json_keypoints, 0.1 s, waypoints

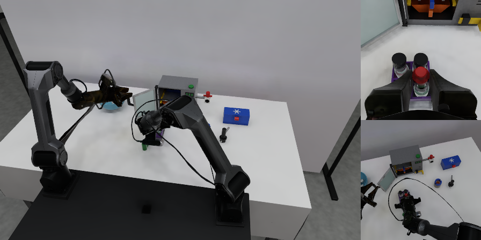R 385 38 79, 77 2 -64, 2 -100 0, 21. L 442 186 200, 69 -68 -23, 72 68 16, 29. Camera -498 -229 888, 75 13 -65, 18 -98 0
{"right": {"points": [292.3, 36.6, 155.6, 384.3, 59.1, 79.1, 385.0, 17.9, 79.0]}, "left": {"points": [358.4, 267.7, 227.9, 459.3, 202.3, 204.5, 423.8, 169.0, 196.5]}}

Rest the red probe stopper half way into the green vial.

{"right": {"points": [292.4, 38.6, 151.2, 384.0, 58.4, 74.1, 384.4, 22.6, 73.7]}, "left": {"points": [358.1, 267.5, 227.9, 459.0, 202.1, 204.5, 423.9, 169.0, 196.9]}}
